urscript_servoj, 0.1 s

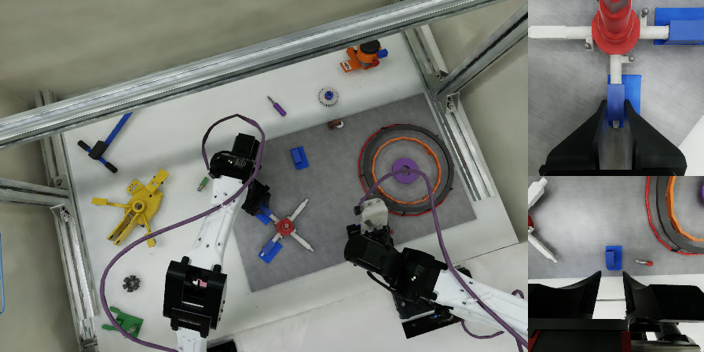R joints 49 69 37 -40 20 46, 169 -166 57, 46 -2 -89, -1 -100 2, 43. L joints -30 134 107 -68 9 -63, 328 50 31, -14 -10 -98, -55 83 -1, 17. Camera 233 70 956, 18 -5 -98, -28 -96 0
servoj([0.8495, 1.2127, 0.6491, -0.6984, 0.3515, 0.8046]) # right
rq_move(129) # right
servoj([-0.5313, 2.3329, 1.8693, -1.1955, 0.1598, -1.1037]) # left
rq_move(206) # left

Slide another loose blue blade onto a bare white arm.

servoj([0.8613, 1.1952, 0.6472, -0.6766, 0.3704, 0.7840]) # right
rq_move(127) # right
rq_move(255) # left
